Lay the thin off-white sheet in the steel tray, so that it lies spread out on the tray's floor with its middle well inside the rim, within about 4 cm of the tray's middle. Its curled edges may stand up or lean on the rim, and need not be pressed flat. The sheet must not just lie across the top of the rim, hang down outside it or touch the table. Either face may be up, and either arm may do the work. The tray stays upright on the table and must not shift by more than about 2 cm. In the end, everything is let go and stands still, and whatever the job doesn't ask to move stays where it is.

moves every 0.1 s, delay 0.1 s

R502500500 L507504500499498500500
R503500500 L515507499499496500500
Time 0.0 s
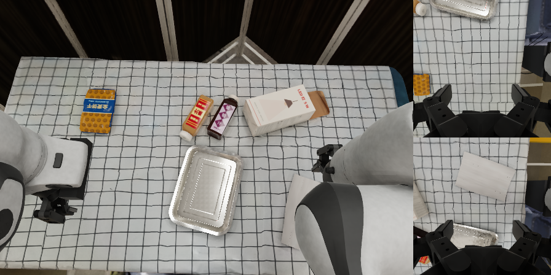C569 R560640277501600500500500400085e560555159 L438640278501600501500501400085e435555159

R507500500 L528514499497492499495
R510500500 L540521498496488498495
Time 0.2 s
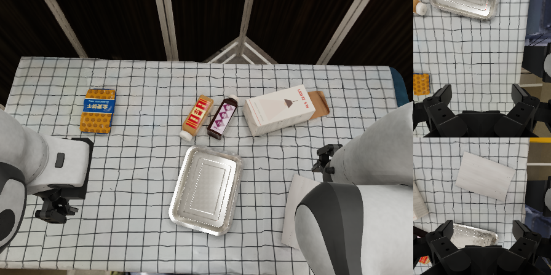C569 R560640277501600500500500400085e560555159 L439640278500600501501501400084e435555159

R512500500 L545525498496487498500
R515500500 L547529499495486498500
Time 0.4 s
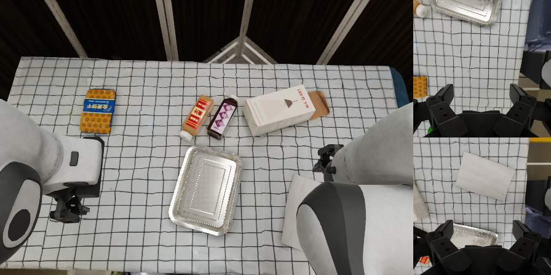C569 R561640277501600500499500400085e560555159 L444641277501600499506499400080e435555160

R517500500 L547530499495485498500
R518500500 L547530499495485498500
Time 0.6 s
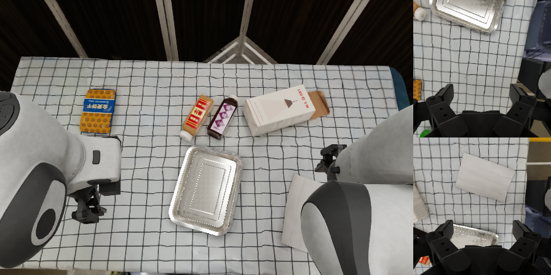C569 R562640277500600500499500400085e560555159 L451645277502600497513497401080e436553163

R515500500 L535524499496488498500
R515500500 L536523499496488498494
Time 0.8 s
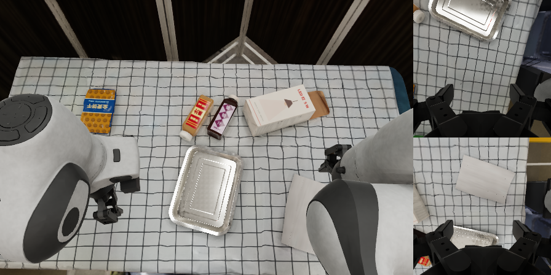C569 R564640277500600500498500400085e560555159 L458648277503600495519495402080e436552166

R516500501 L538523499496487498494
R517500501 L544525500496486498495
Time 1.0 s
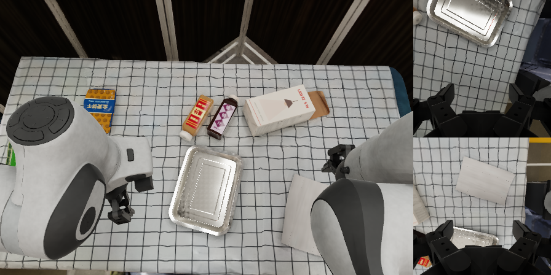C569 R565640277500600500498500400085e560555159 L462651277503600494524493403076e437551168

R515501501 L537521500497489498500
R514501501 L539522500496488498500
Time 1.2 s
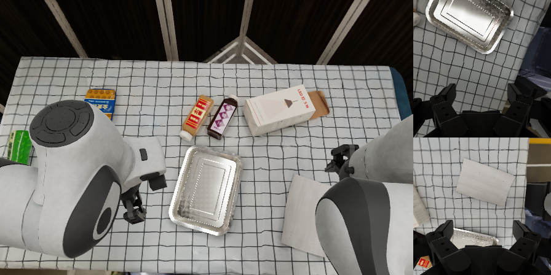C569 R567640277500600500498500400085e560555159 L467654276504600493530492405073e438551171

R514501501 L541522501495487498500
R515501501 L546523501495486498500
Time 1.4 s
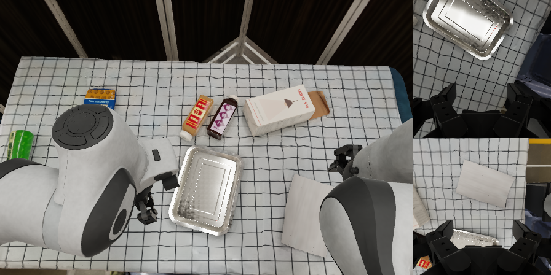C569 R568640277500600500498500400085e560555159 L472657276505600492535490407073e439550174

R513501501 L538519502496489498500
R511501501 L540521502495488498493
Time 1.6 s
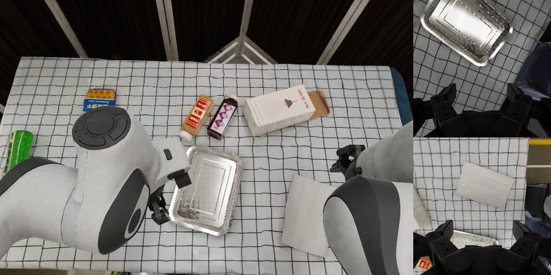C569 R570640277500600500498500400085e560555159 L478659276506599490540489409073e440549177

R509502501 L542522502495487497493
R509502502 L547524501495485497495
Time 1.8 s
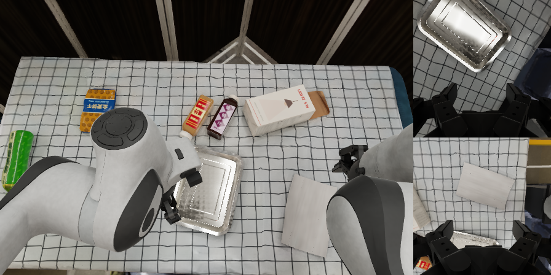C569 R570640277500600500498500400085e560555159 L483662276507599489545487412068e441548181

R508502502 L539520501496488498500
R508502502 L540521500495488498500
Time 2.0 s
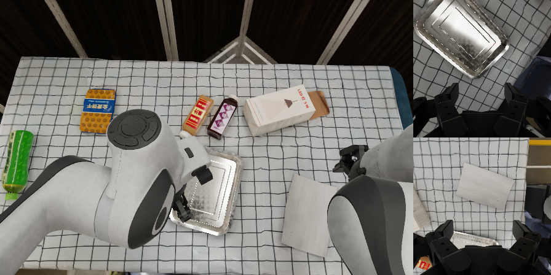C569 R571640277500600500499500400085e560555159 L488665276509599488550486415066e442548185

R507502502 L543522500495487497500
R507502502 L547524501495486497500
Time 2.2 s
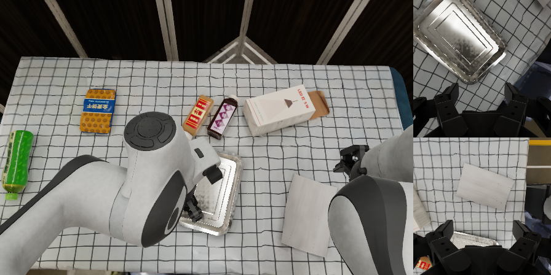C569 R571640277500600500499500400085e560555159 L493667276509599487555484418066e443548189

R505502502 L540521500495489497500
R503501501 L541522500495488498493
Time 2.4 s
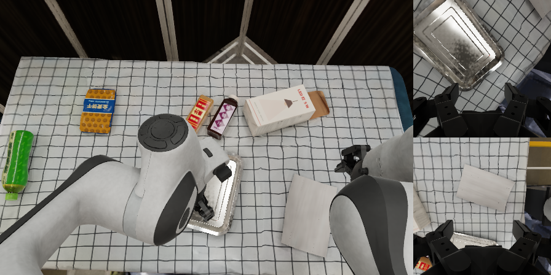C569 R572640277501600500499500400085e560555159 L499670276511598487559483421066e444548193

R502501501 L543523500494487497493
L548525500494485497495
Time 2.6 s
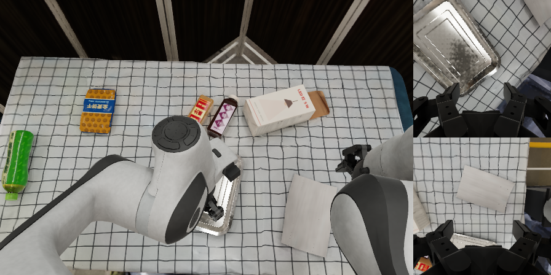C569 R573640277501600500500500400085e560555159 L503672275512598486563481425061e445548197

L541521500495488497500
L542522500495488497500
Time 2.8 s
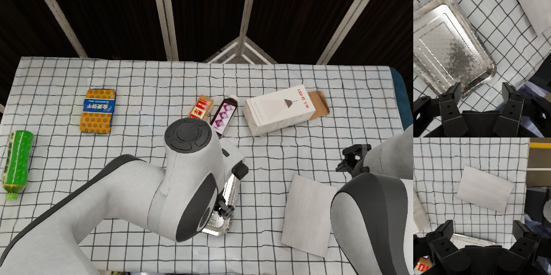C569 R573641277501600500500500400085e560554160 L509675275514598485567479429059e446548202

L544523500494487497500
L548525500494486497500
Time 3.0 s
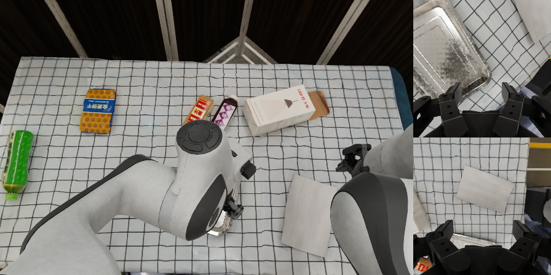C569 R573641277501600500500500400085e560554160 L514677275515597484571478433058e447549206

L540521499495488498500
L542523499495488498493
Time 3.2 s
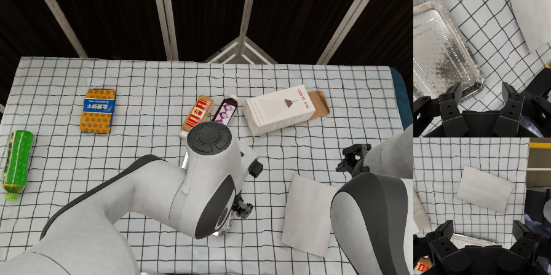C569 R573641277501600500500500400085e560554160 L520680275518597483575476438058e449550211

L543524500495487498493
L547526500495486498500
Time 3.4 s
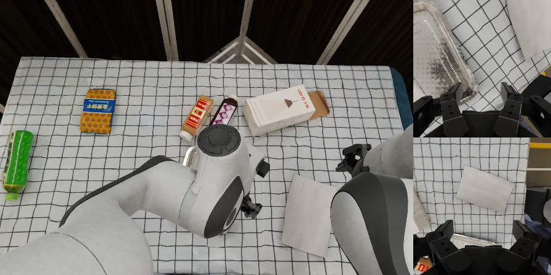C569 R573641277501600500500500400085e560554160 L525683275520596482578474443053e450551216

L538522500496489499500
L540524500495489499500
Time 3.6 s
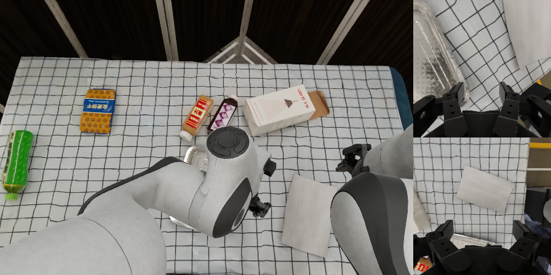C569 R573641277501600500500500400085e560554160 L531685275522596482581472448051e452553220

L541525501495488499500
L546526502495487499500
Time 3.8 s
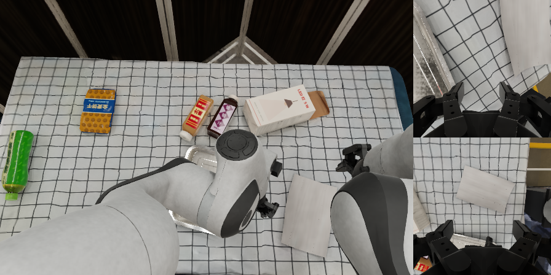C569 R573641277501600500500500400085e560554160 L536688274523595481583471453051e454555224

L537523502496490499500
L536523502496490499493
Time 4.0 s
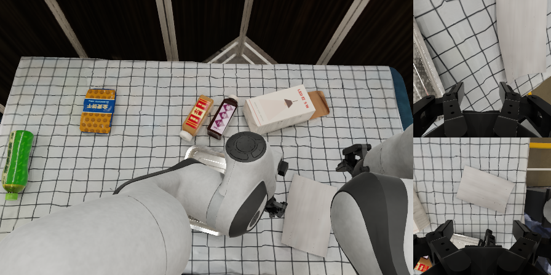C569 R573641277501600500500500400085e560554160 L542690274525595481586469459051e456557228

L532522503497490500493
L530521504497490500495
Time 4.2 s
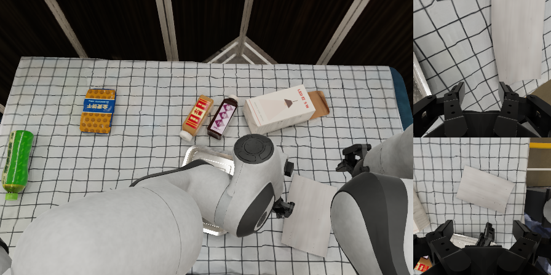C569 R573641277501600500500500400085e560554160 L546693274527594480587468463046e459560231

L528519503497492500500
L524517503498493500500
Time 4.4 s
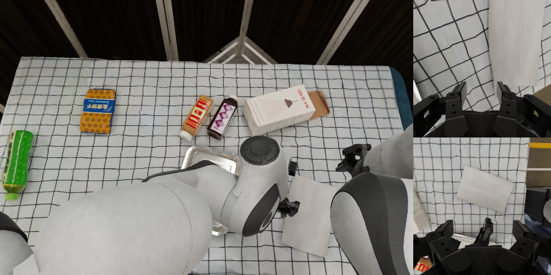C569 R573641277501600500500500400085e560554160 L550695274528594480589467468044e461562233

L519515504498494500500
L515514504499495500500
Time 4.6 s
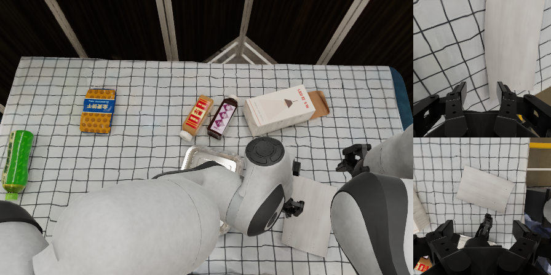C569 R573641277501600500500500400085e560554160 L554696274529594480590466471044e462564235

L513512503499496500500
L512512503499496500500
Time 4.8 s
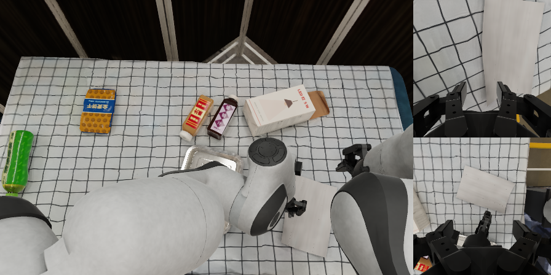C569 R573641277501600500500500400085e560554160 L555697274529593480590466473044e464565236

L513511502499496500500
L513511502499496500500
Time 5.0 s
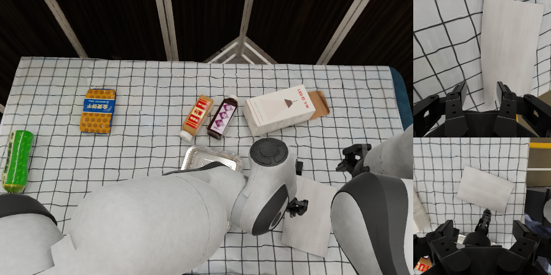C569 R573640277501600500500500400085e560554160 L557698274530593480590466474044e464566237

L511510502499497500500
L508509502
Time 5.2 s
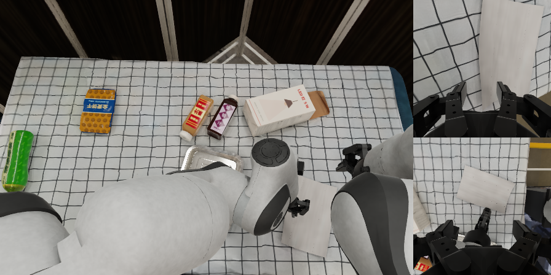C569 R573640277501600500500500400085e560554160 L558699274530593479591465476044e465566238

L506508502
L504507502
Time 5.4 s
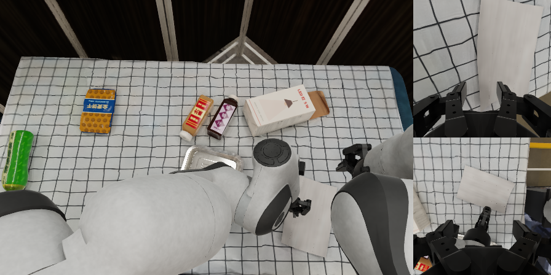C569 R573640277501600500500500400085e560554160 L559699274530593479591465476044e466567238

L503506502
L503506501
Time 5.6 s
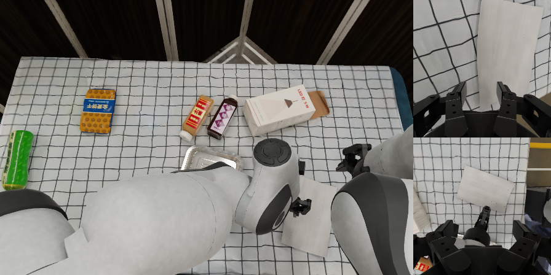C569 R573640277501600500500500400085e560554160 L559699274530593479591465477044e466567238

L502504501
L501502501
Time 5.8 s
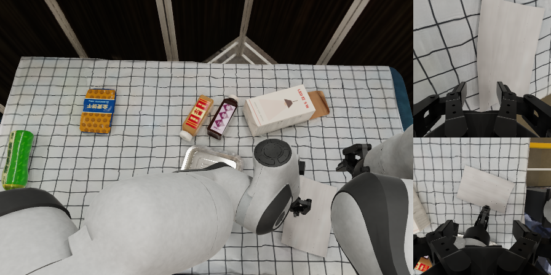C569 R573640277501600500500500400085e560554160 L560700274530593479591465477044e466568239

hold
hold
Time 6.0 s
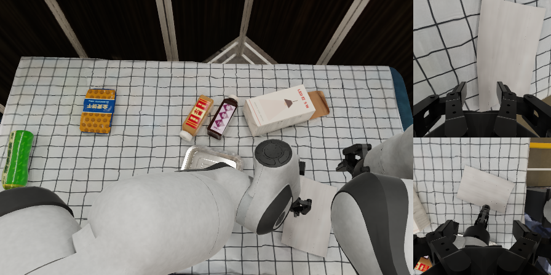C569 R573640277501600500500500400085e560554160 L560701274530593479591465477044e467568239

hold
hold
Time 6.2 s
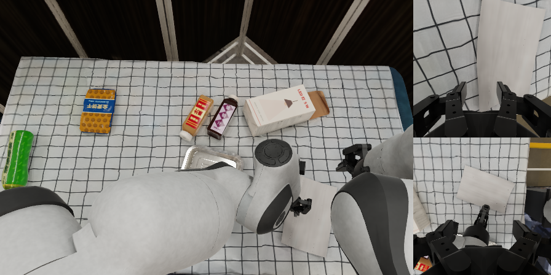C569 R573640277501600500500500400085e560554160 L560701275530593479591465477044e467568239

hold
L500504499
L502509498
L505518497
L507526497
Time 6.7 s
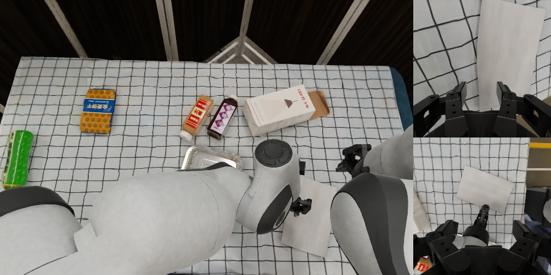C569 R573641277501600500500500400085e560554160 L560702275530593480591465477044e467569240

L509527497
L510525498
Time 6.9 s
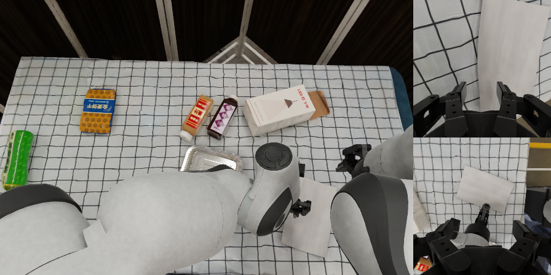C569 R573641277501600500500500400085e560554160 L561705274530593480591466477044e468570241

L512518498
L514511499
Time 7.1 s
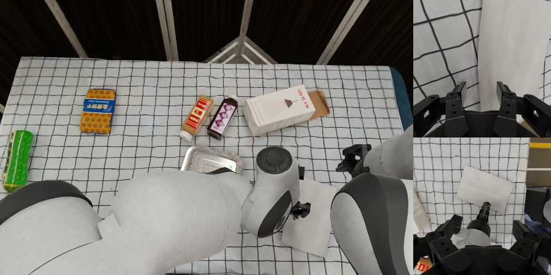C569 R573641277501600500500500400085e560554160 L562709273530593480591466477044e470573242

L515505498
L516501498
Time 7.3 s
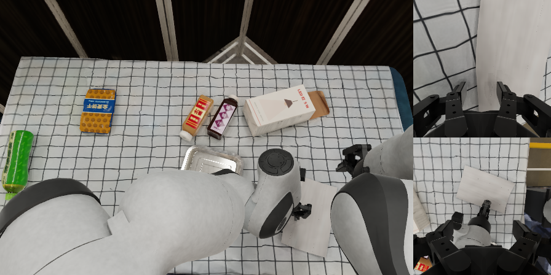C569 R573641277501600500500500400085e560554160 L563710273530593479591466477044e472574243

L514500498
L512501498
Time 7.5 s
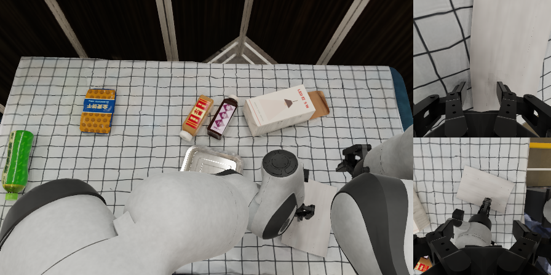C569 R573641277501600500500500400085e560554160 L565710272530593480591466477044e473575243

L508501499
L506502500
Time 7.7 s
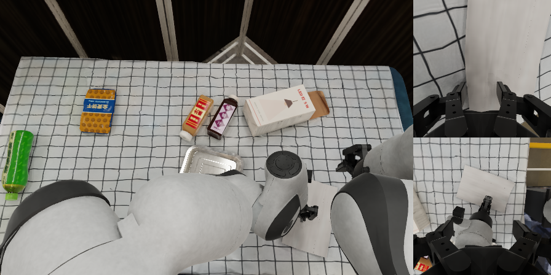C569 R573641277501600500500500400085e560554160 L567710272530593480591465477044e474575243

L503502500500499500460
L502502501500499500460
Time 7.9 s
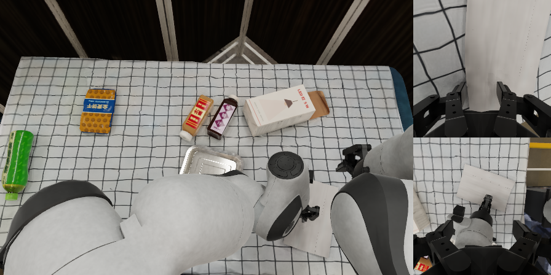C569 R573641277501600500500500400085e560554160 L568710272530593480591465477042e474576243

L501501500500499500460
L501501500500500500469
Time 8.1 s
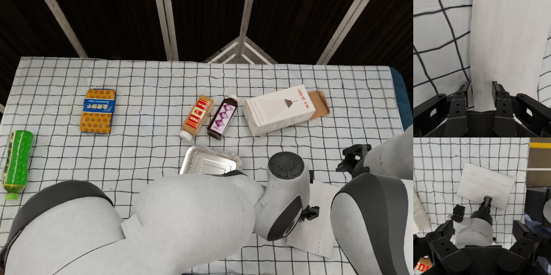C569 R573641277501600500500500400085e560554160 L568710272530593480591466478026e474576242

L501501500500500500478
L501501500500500500488
